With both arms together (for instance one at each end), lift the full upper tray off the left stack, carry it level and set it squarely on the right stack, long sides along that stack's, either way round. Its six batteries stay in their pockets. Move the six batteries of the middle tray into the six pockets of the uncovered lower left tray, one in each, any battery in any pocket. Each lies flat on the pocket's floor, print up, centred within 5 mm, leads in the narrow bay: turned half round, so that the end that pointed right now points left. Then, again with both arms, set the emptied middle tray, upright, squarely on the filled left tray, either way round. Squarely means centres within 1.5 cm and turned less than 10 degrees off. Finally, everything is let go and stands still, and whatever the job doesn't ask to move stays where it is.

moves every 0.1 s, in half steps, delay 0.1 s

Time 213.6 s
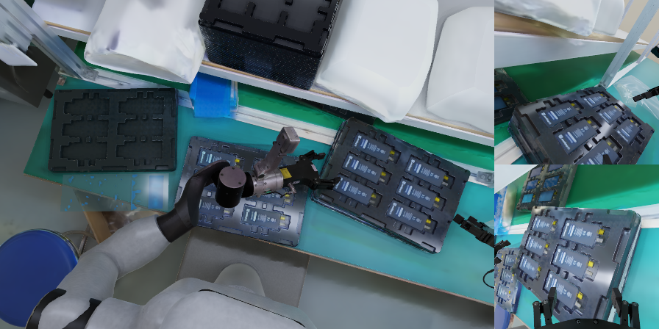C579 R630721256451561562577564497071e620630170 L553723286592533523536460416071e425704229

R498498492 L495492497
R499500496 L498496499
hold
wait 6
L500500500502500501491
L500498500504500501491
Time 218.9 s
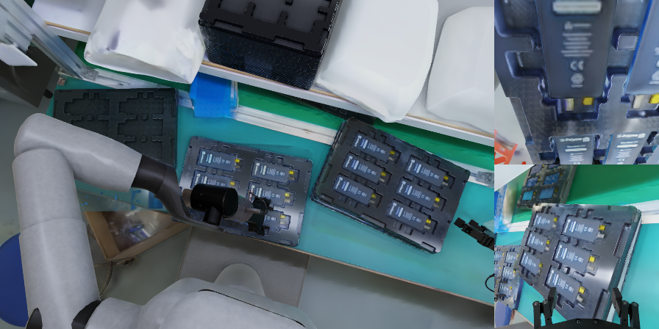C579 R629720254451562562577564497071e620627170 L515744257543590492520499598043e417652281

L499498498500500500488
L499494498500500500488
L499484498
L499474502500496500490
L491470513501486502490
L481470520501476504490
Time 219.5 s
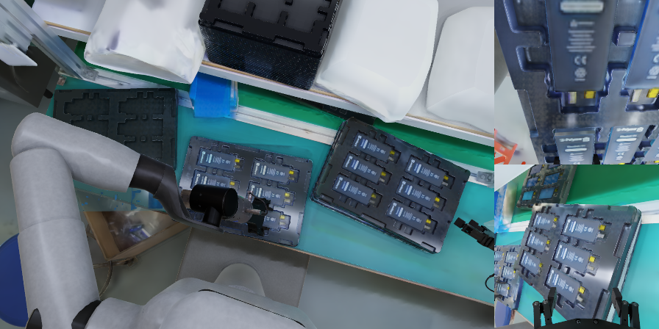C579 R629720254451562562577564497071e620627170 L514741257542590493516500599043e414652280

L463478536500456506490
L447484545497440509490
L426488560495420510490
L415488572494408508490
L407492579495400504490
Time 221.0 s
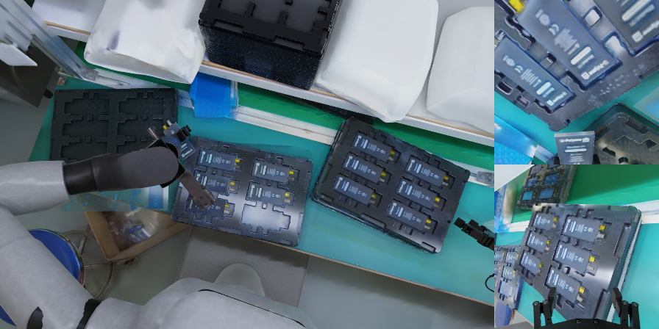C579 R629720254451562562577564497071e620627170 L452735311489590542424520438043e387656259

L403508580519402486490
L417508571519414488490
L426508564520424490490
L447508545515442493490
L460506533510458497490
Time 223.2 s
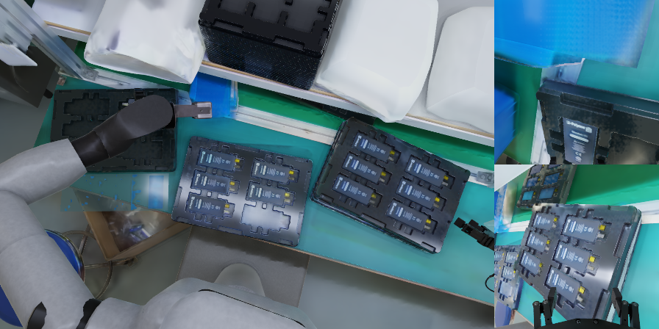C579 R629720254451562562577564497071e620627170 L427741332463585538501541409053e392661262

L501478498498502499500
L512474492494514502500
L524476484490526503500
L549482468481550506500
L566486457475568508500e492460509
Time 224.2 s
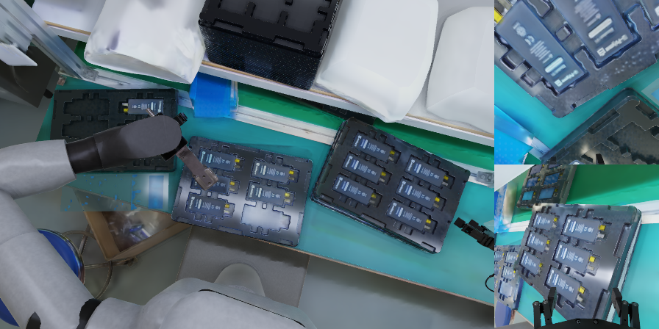C579 R629720254451562562577564497071e620627170 L455734314489594532417509445053e391651265

L611496431486614502500
L609500427490614501500
L609502427494614500500
L609504427497614497500
L608506428500614494500
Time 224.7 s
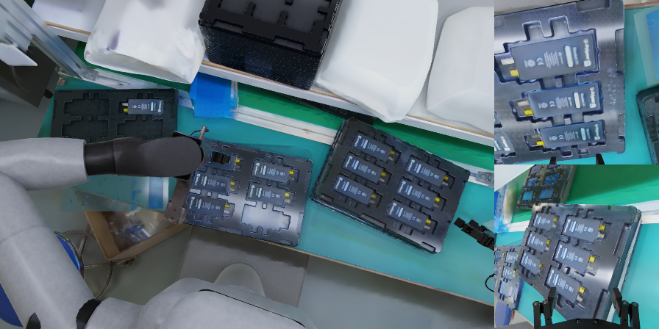C579 R629720254451562562577564497071e620627170 L483734296516597520410505544053e397650271

L605510426505612490500
L603514425507610488500e549528523
L595516427508600485500e549520523
L590516431511592482500
L567514444510574484500
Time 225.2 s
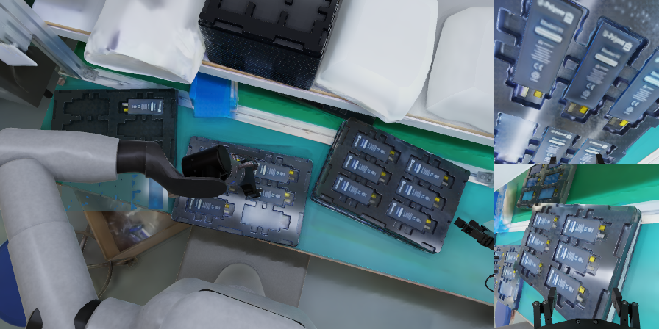C579 R629720254451562562577564497071e620627170 L512737277540592499494503600053e409653278

L547510461507554488500
L524508482505528494500
L510506491502512499500
L503502495
hold
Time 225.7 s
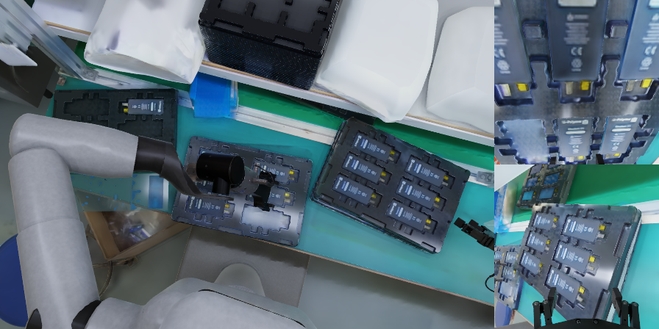C579 R629720254451562562577564497071e620627170 L518739272543590492520499598053e416650281

hold
hold
L500504500
L501510502
L502522501
L501532498498498499500
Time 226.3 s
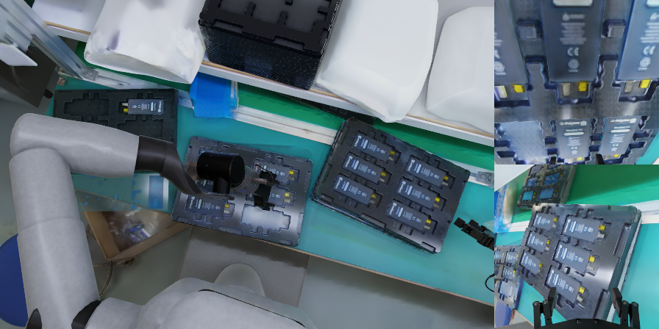C579 R629720254451562562577564497071e620627170 L519740272544590492520499598053e417651281

L499528496
L497520497
L499510498500500500477
L499504498500500500477
L500502500500500500485
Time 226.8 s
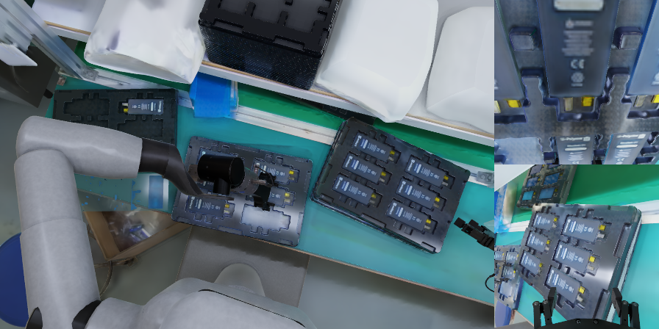C579 R629720254451562562577564497071e620627170 L519744272544589491519500598044e417653281

L500502500500500500488
L500498500500500500488
L500494500501500502488
L498482501
L500472500502498499490
L486470508501484502490
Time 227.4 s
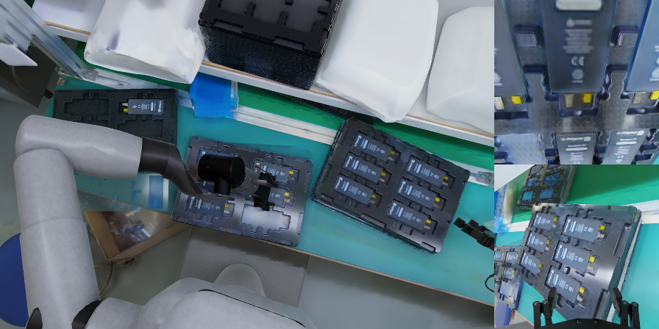C579 R629720254451562562577564497071e620627170 L518742272543590492519499598043e416653280

L473470514499472504490
L451478523495448510490
L432486531490430514490
L412492539488412514490
L399492547487398512490
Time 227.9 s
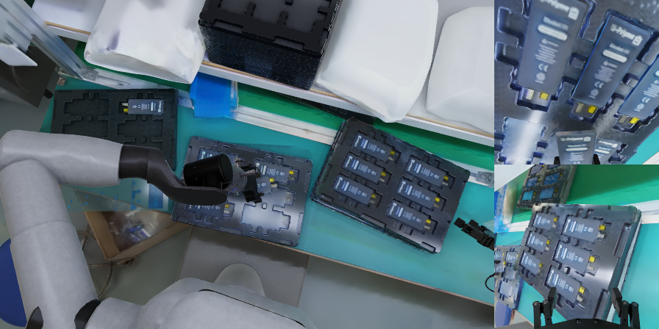C579 R629720254451562562577564497071e620627170 L505737279535594508469504595042e405656274

L388492551488386510490
L381494555490382509490
L384496552493388504490
L388498551497390503490
L387500549498388501490
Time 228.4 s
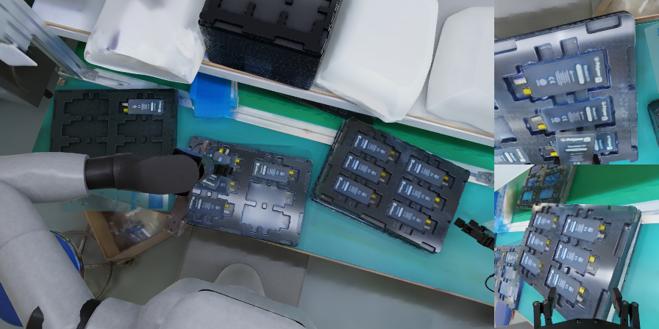C579 R629720254451562562577564497071e620627170 L477735293511596525402506520042e393657265

L389502548498388501490
L386504551501388502490
L389506553505388503490
L388508551509388503490
L387506555512390507490
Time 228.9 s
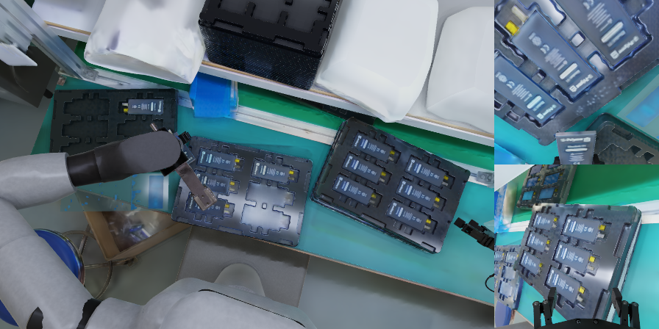C579 R629720254451562562577564497071e620627170 L452737305486596526425507434042e389655261

L397506552515400508490
L408504549517410509490
L433506533513432509490
L451504525509450508490
L473504514504472505490
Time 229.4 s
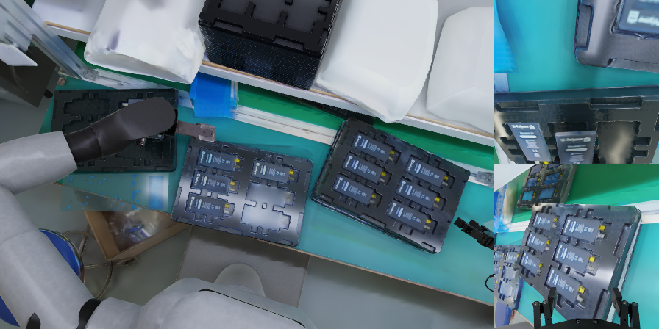C579 R629720254451562562577564497071e620627170 L428739316461591516497516401042e391651266

L486502510501488504490
hold
Le504488507
Le502488506
L501496502
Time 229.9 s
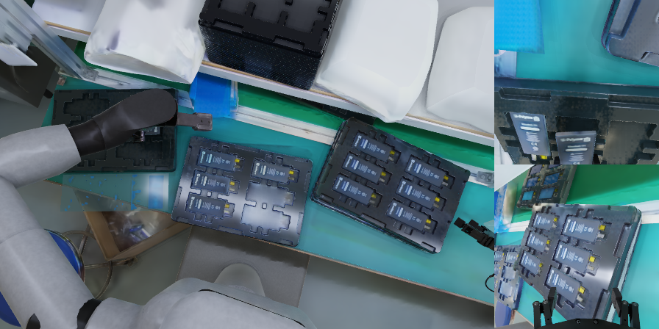C579 R629720254451562562577564497071e620627170 L427739317459590514502516401042e393649268

hold
hold
hold
hold
hold
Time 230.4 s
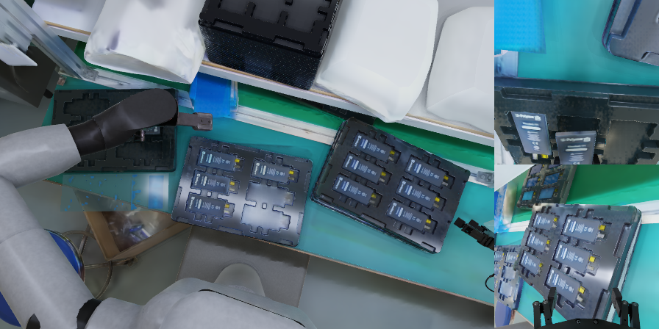C579 R629720254451562562577564497071e620627170 L427739317459590514502516401042e393649268

hold
L500502500
L500506500
L501516498498502499490
L502520499e509494508
L502518499e510488512
L497508505
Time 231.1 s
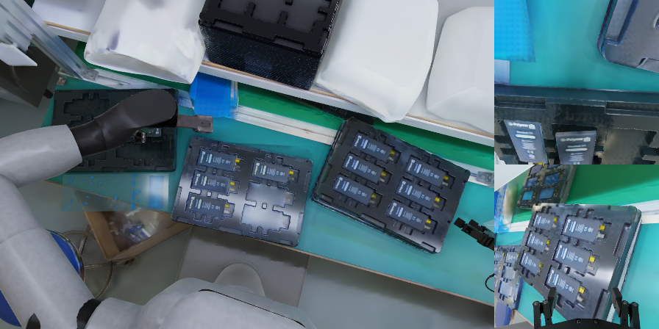C579 R629720254451562562577564497071e620627170 L427742316460591513501515401042e394650268

L499504502501500502514
L502502501500500500512
L502498501500500500509
L502494501
L502486499
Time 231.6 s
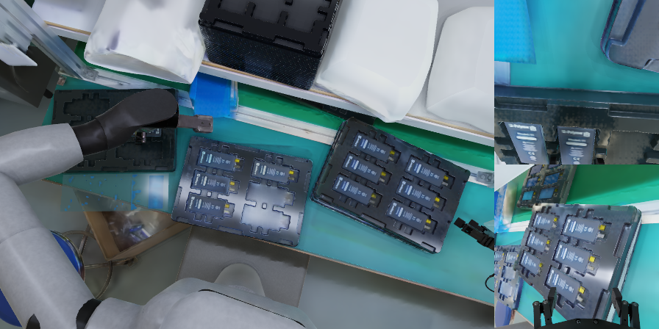C579 R629720254451562562577564497071e620627170 L427742317459590514501515401053e394648269

L504478499500504500500
L516476497497516497500e498464507
L527476494493526496500e500458508
L548476492486550494500
L569484481477570492500
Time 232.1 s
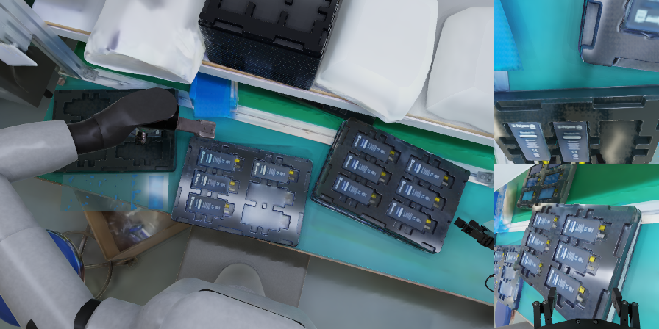C579 R629720254451562562577564497071e620627170 L432738315464592515486511401053e394643270

L590486473474588489500
L604488470475602487500
L612488468479610487500e519472515
L613490466484612488500e525474522
L612492468488612489500
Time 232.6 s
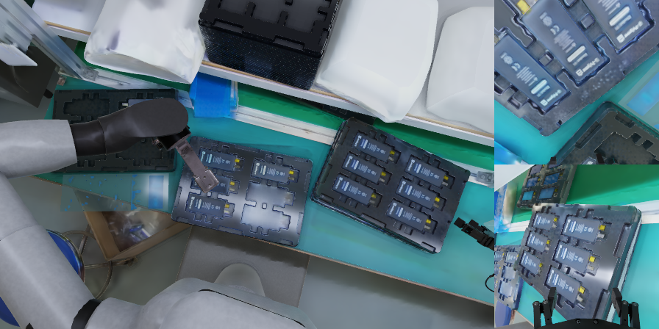C579 R629720254451562562577564497071e620627170 L459735307491598515410498456053e397637273

L611496466490612488500
L612498464496614487500
L611500466500612485500
L610504464504612484500e537524520
L610506464507612483500e539538519
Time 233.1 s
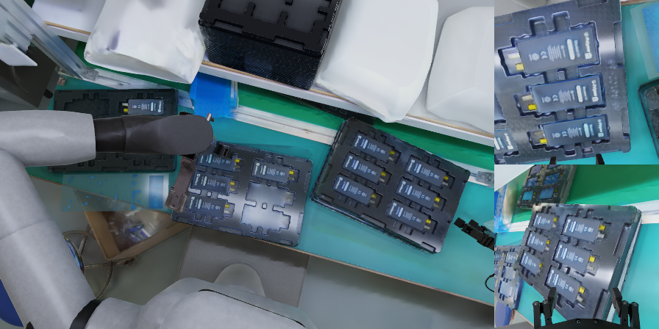C579 R629720254451562562577564497071e620627170 L485734299515598510412508546053e405635278

L611512458509608481500
L611514458513606479500
L601514461516598478500
L595514463518594478500
L572514470516572483500
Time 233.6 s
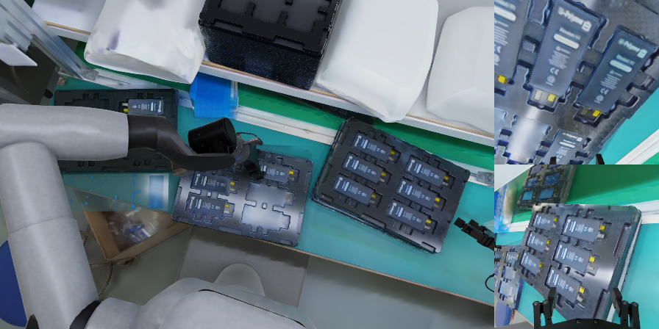C579 R629720254451562562577564497071e620627170 L515737290540592496496506600053e417641283

L549512483513550488500e536504510
L527508492506528494500e518508505
L513506494501512498500
L508502498
hold
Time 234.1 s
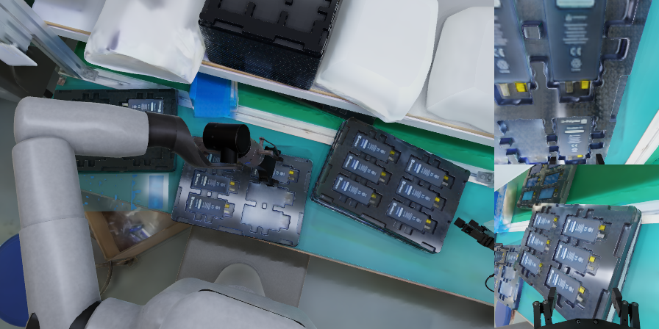C579 R629720254451562562577564497071e620627170 L521738287544590492520499598053e423641285

hold
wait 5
L500506500
L500510500
L499522498
L500532500
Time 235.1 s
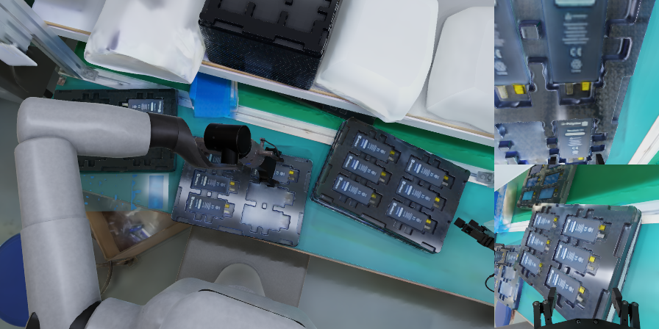C579 R629720254451562562577564497071e620627170 L522740287544590491521499598053e424641285

L500528500
L500518500
L500508500498500501477
L500504500498500501477
L499502498500500500484
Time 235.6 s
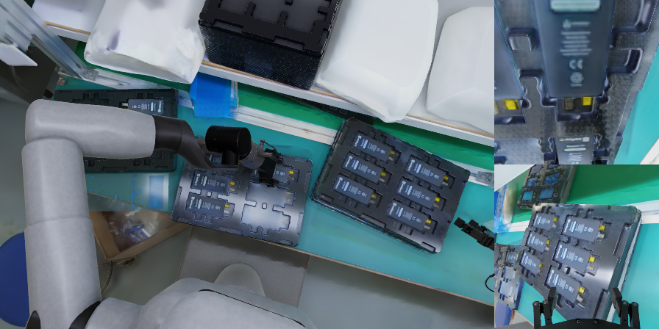C579 R629720254451562562577564497071e620627170 L522744287543590491520500598042e426644285

L499502496500500500488
L499498496500500500488
L499492496498500501488
L499482496500498500490
L498472501
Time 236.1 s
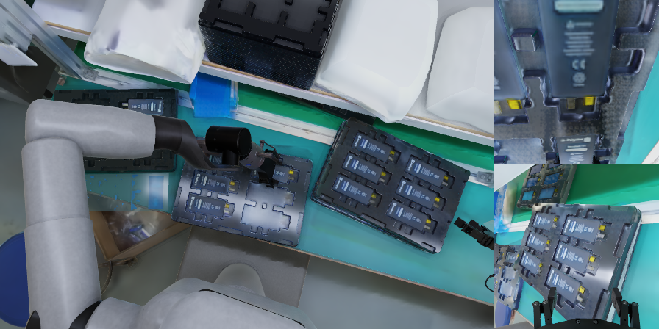C579 R629720254451562562577564497071e620627170 L521744287543590491520500598042e425644285

L487466506501484502490
L474466510497472505490
L451472511492450509490
L431478515490432514490
L409484511486414515490
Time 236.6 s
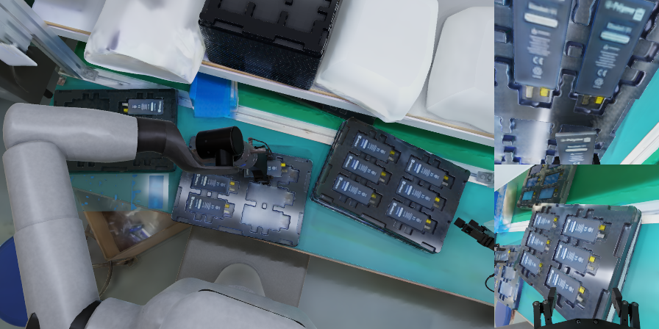C579 R629720254451562562577564497071e620627170 L512737289537593501484505599042e415644281

L397484512483400513490
L383488515483390512490e417528448
L378488518485384513490e423522446
L379494514486386510490
L385496514490390507490
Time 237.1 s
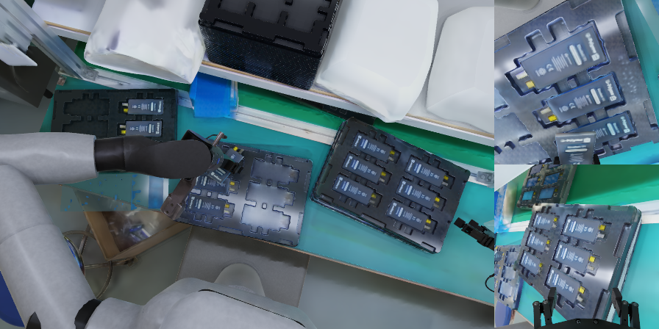C579 R629720254451562562577564497071e620627170 L487734293520597515414510551042e399650272

L385500514492390507490
L385502514494388508490
L385506514495388510490
L387508513495390510490
L386512516500390513490
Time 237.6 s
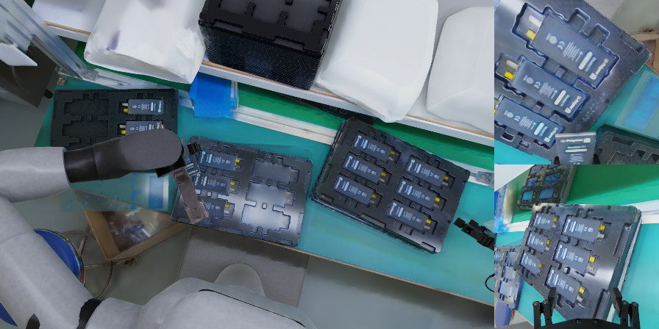C579 R629720254451562562577564497071e620627170 L458735297495598517412503453042e389649264

L386514516503388516490
L395514513506398519490
L402512515508408520490
L429508513508432519490
L447508512505450515490
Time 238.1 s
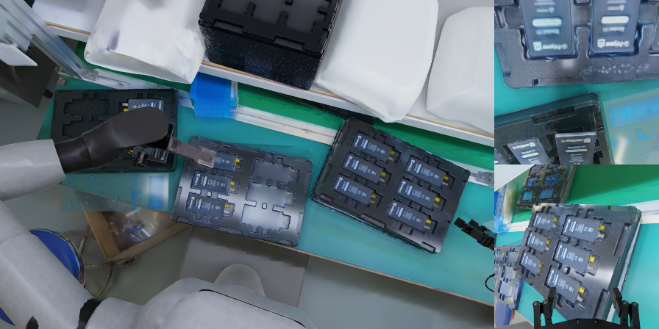C579 R629720254451562562577564497071e620627170 L432739300469595505483499401042e388647263

L473504506502472508490
L487502504499486504490
hold
hold
hold
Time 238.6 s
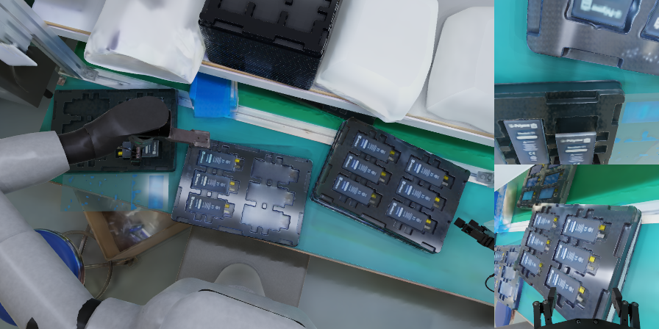C579 R629720254451562562577564497071e620627170 L427740301463593499502500400042e390646265

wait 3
L502504499500502500490
L502508499
L504516499
L504522499500504500490
L501518498e507490508
L499512498e507484510
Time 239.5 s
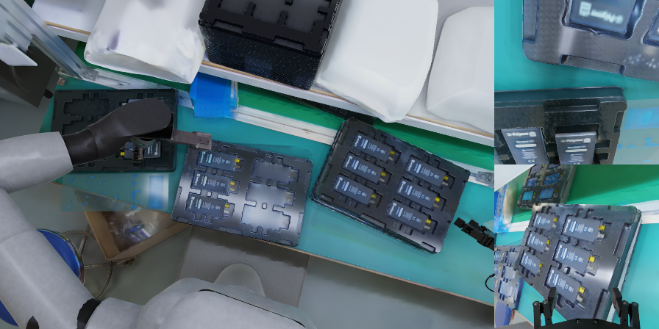C579 R629720254451562562577564497071e620627170 L428744300464593499500499400042e391647266

L498502507502500501514
L499502504502500499512
L500498500502500499509
L499494498e504478507
L500486500e502470508
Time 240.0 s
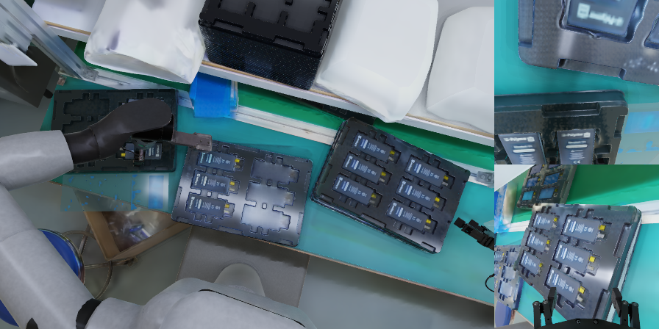C579 R629720254451562562577564497071e620627170 L428744300464593499501499400053e391644267

L500474506502504499500
L510474497496516495500
L512476490494528494500
L526480482490550486500
L537484472484568482500e482464482
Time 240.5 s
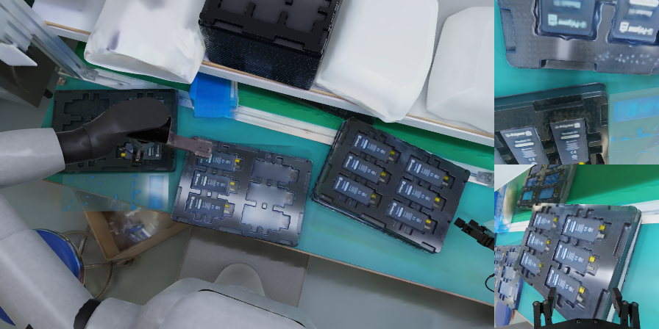C579 R629720254451562562577564497071e620627170 L430739300468595502484497401053e390639266

L545488463482588481500e479466479
L553486463483602478500
L556488456487606477500
L557490455491608476500
L558494451494608479500
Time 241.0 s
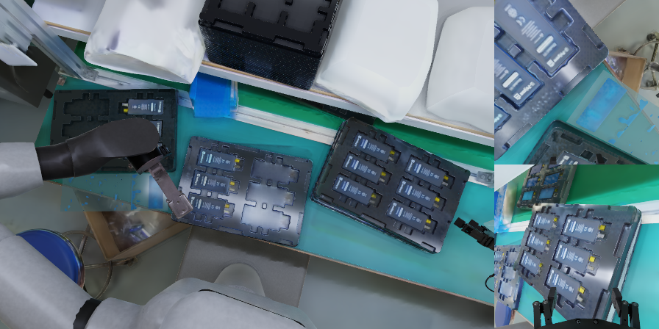C579 R629720254451562562577564497071e620627170 L445736289493600506409496459053e384633260

L559494453498608480500
L560498450502610479500e482514476
L558500451504608478500e485520479
L558506445506608479500
L557506447510608478500
